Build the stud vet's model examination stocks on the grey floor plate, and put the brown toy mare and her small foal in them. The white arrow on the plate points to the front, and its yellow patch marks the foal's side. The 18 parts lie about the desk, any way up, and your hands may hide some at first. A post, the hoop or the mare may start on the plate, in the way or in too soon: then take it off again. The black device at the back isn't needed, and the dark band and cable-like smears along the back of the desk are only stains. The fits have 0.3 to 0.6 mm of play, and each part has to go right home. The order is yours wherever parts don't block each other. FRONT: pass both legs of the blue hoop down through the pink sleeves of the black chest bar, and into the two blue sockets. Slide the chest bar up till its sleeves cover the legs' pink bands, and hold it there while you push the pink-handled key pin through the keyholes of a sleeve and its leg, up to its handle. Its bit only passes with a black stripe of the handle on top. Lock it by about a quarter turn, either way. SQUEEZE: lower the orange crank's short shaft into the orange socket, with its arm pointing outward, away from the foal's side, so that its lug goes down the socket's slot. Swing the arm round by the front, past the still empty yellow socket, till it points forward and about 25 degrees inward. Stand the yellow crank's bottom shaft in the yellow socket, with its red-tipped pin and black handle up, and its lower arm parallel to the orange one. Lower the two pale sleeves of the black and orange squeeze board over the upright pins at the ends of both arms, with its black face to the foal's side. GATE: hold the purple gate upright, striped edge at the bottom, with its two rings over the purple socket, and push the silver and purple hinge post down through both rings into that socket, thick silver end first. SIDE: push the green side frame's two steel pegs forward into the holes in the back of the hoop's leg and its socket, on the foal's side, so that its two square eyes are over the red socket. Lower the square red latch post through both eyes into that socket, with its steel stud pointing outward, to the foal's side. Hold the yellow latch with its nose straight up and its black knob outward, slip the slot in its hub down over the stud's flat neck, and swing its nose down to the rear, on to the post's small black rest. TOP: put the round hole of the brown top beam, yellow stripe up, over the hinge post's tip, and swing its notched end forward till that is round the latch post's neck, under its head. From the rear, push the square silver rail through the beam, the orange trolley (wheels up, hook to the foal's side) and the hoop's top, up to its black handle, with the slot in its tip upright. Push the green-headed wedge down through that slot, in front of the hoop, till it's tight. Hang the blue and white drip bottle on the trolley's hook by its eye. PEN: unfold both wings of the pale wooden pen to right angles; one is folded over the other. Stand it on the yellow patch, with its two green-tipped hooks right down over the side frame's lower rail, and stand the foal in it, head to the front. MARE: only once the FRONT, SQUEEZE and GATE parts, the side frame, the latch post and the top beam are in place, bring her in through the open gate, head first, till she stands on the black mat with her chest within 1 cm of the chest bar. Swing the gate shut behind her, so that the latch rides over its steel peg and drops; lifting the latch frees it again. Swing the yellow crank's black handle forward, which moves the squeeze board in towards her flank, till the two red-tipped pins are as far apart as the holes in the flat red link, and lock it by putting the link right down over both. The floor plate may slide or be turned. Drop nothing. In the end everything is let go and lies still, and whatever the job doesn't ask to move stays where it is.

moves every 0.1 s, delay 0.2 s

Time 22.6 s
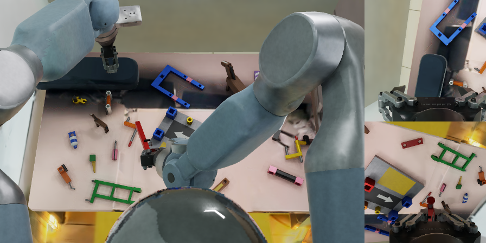C564 R479773358466580550407479470012e547635340 L454759424495596529516529406103e429645328

R503527494508493497490e529556508
R502524494509495499490e540562505
R504527493509495499490
R499527490507493498490
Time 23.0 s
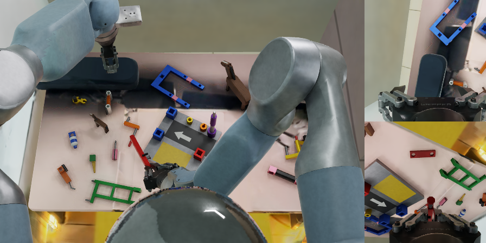C564 R479784355461573557412489454012e548653343 L454759424495596529516529406103e429645328

R503516497504497498490
R502512498503498499490e510522497
R500512499505496499490e512524496
R503515498504497499490
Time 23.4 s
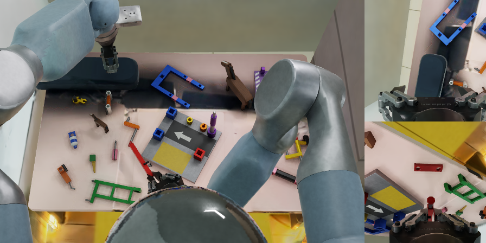C564 R478791352457569559416494447012e552667342 L454759424495596529516529406103e429645328

R501511498503498499490
R502509499503498498490e510517496
R500507498503498499490e516519495
R503508499502500500490
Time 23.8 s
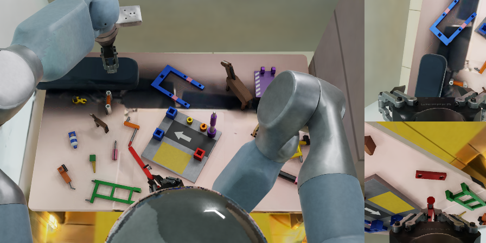C564 R478796351455566560419498442012e554674341 L454759424495596529516529406103e429645328

R500506499502499500490
R501506500502498499490e514515494
R501505499e520517493
R503503501
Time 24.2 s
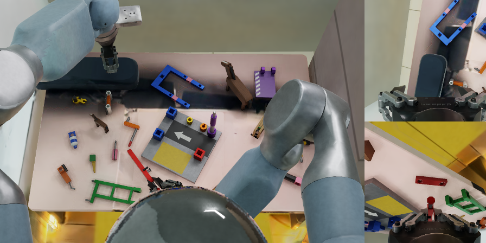C564 R478798350454564561420500439012e559680339 L454759424495596529516529406103e429645328

hold
hold
hold
hold
